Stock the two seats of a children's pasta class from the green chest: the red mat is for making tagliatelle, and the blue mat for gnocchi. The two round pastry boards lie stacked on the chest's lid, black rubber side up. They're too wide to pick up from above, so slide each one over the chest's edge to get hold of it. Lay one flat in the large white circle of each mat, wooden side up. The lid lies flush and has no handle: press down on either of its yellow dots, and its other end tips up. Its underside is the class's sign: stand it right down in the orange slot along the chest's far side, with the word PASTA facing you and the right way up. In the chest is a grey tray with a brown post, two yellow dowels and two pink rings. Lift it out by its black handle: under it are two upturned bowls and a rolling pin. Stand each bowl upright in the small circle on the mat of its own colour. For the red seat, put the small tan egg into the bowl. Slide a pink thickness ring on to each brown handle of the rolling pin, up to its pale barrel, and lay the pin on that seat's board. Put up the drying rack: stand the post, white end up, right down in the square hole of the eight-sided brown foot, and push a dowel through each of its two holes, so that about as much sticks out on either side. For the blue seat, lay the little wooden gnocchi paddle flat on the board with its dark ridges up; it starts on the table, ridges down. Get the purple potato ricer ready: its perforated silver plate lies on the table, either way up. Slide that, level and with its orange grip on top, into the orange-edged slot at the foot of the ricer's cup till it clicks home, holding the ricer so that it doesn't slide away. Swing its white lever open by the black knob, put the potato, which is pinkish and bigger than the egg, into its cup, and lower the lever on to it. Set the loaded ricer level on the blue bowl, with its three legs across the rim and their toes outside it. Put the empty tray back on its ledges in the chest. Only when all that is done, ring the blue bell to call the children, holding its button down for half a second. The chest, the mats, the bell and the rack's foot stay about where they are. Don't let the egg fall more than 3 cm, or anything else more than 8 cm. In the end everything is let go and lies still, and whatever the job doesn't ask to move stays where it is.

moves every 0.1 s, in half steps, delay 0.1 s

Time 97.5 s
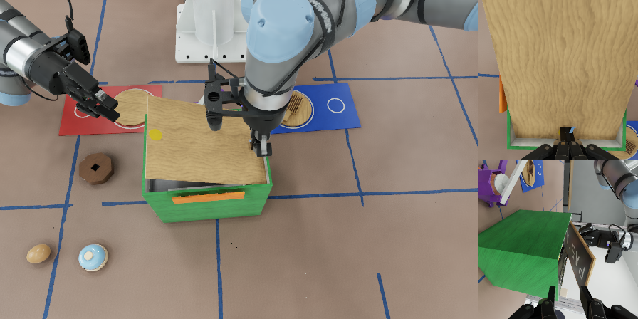C566 R444637337585517451520402501040 L515646323500600500491500600000

R543466499498500515500
R560450498497500519500
R576438496497500524500
R583432495495500527500
R585444489495500523500
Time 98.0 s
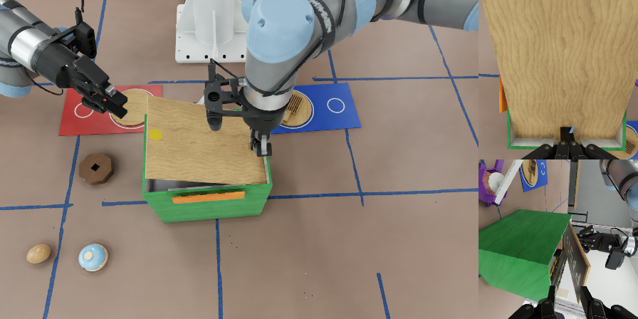C566 R450633336584524451528404502040 L515646323500600500491500600000

R581458484496500518500
R576480477497500512500
R571496469497500508500
R562506468
R555512468
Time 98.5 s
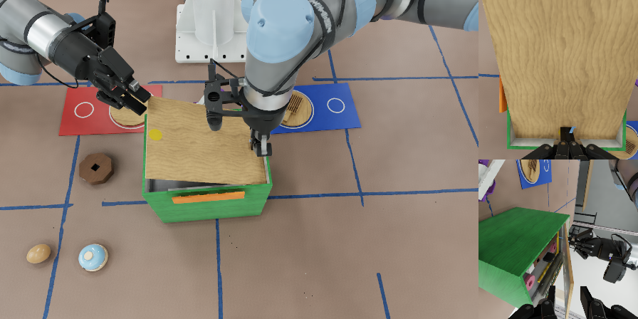C566 R462627334581530450537407503040 L515646323500600500491500600000

R539510475
R525506483
R514504490500500500460
R506502494500500500460
R502502497500500500460
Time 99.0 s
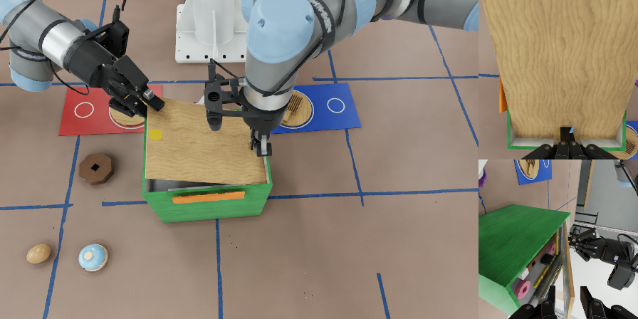C566 R468629331581531450537407504040 L515646323500600500491500600000

R502500497
R501500498500500500468
R500498500500500500484
R500500500500500500493
R499500502500500500494
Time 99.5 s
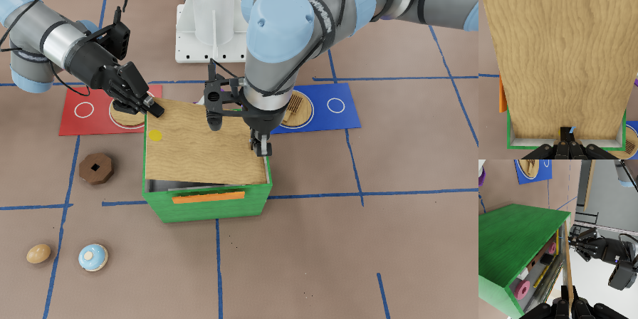C566 R468629330581531450537407504006 L515646323500600500491500600000

R499500502500500500493
hold
L500486500
L500472500
L500436500
L501402498
R500484500 L490382512499502509535
R502470501 L480372525501506517535
R500440500 L459354554503512533535
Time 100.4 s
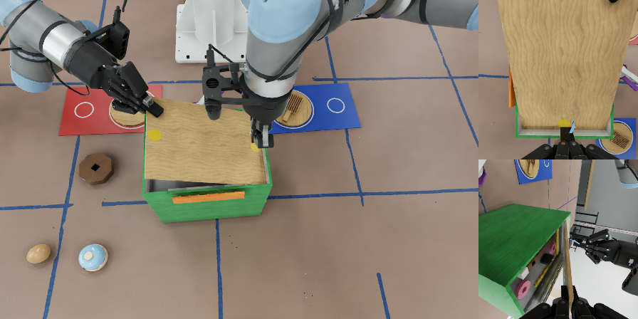C566 R468629330581531450538407504006 L515636323499600500491500600000

R498416499 L439340578503516544535
R481414507 L426324600503518552524
R462418516 L418316612503520556510
R433434531494496501493 L413310620501520559500
R410450545488492504494 L411306623502520560500
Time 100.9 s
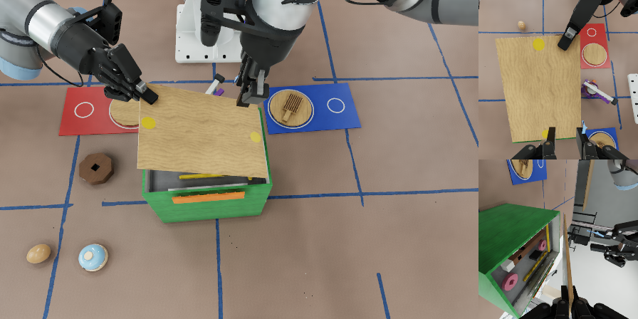C566 R466618331581531450538407504006 L505612335477597503499497600035

R409466551471482508494 L417318618501520559500
R415476553458474511494 L424330610500518557500
R422482557434460515494 L440364588499516547500
R425486564415450520494 L457396568498512537500
R436490576387440521494 L475432543500508523500
